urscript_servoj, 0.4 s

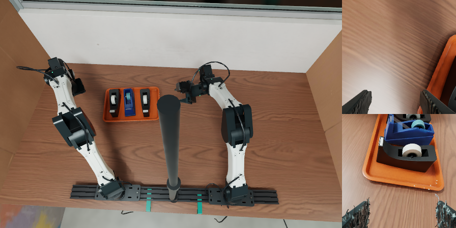R joints 15 129 104 -40 -56 -79, 458 -1 160, 4 87 -49, 95 12 29, 59. L joints 29 128 121 -64 3 2, 448 503 171, 32 13 -94, 45 -89 3, 48. Camera -107 17 1025, 47 1 -88, 4 -100 1
servoj([0.2550, 2.2451, 1.8150, -0.6921, -0.9721, -1.3844]) # right
rq_move(92) # right
servoj([0.5110, 2.2310, 2.1144, -1.1186, 0.0474, 0.0352]) # left
rq_move(123) # left

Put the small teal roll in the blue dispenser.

servoj([0.5184, 2.2746, 2.1584, -1.1263, 0.0041, 0.0018]) # left
rq_move(124) # left
